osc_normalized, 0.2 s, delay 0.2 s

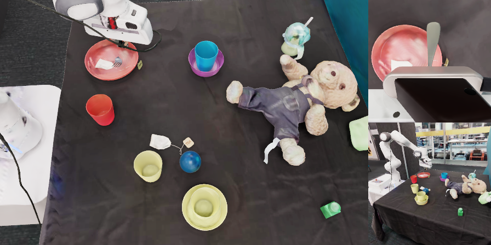R 386 176 119, 0 1 -100, 96 -28 0, 3. Camera 542 -483 851, 3 45 -89, 100 -6 0

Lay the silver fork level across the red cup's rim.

[-0.056, -0.166, 0.023, 0.000, 0.000, 0.000, 1.00]
